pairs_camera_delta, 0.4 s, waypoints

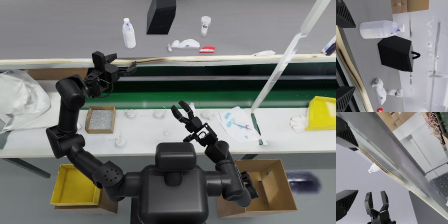R 42 -45 1034, -64 -76 8, -49 32 -81, 85. L -200 -269 959, 43 -63 65, 90 39 -21, 108. Camera 1263, 2 -52 -85

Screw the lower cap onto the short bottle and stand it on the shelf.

R: position x=+29 y=+7 z=+36 rotation rx=-15.4 ry=-12.7 rz=-0.7 grip=+17 | L: position x=+20 y=+61 z=+36 rotation rx=-1.2 ry=+5.1 rz=+10.1 grip=-16
